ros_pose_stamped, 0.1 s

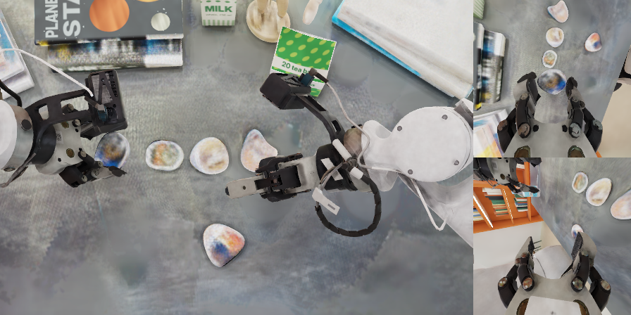R 300 -10 158, -10 84 -54, 22 -51 -83, 78. L 358 175 117, 3 -57 -82, -97 -23 12, 54. Camera 222 6 913, 15 0 -99, -3 -100 0
right_pose: {position: {x: 0.3003, y: -0.0101, z: 0.1580}, orientation: {x: -0.869, y: -0.122, z: -0.011, w: 0.479}}
right_gripper: {position: 0.0780}
left_pose: {position: {x: 0.3576, y: 0.1747, z: 0.1175}, orientation: {x: 0.759, y: -0.578, z: 0.193, w: 0.229}}
left_gripper: {position: 0.0538}

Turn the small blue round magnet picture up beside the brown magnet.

right_pose: {position: {x: 0.2974, y: -0.0153, z: 0.1448}, orientation: {x: -0.881, y: -0.165, z: -0.022, w: 0.443}}
right_gripper: {position: 0.0738}
left_pose: {position: {x: 0.3625, y: 0.1811, z: 0.0974}, orientation: {x: 0.775, y: -0.591, z: 0.148, w: 0.167}}
left_gripper: {position: 0.0378}
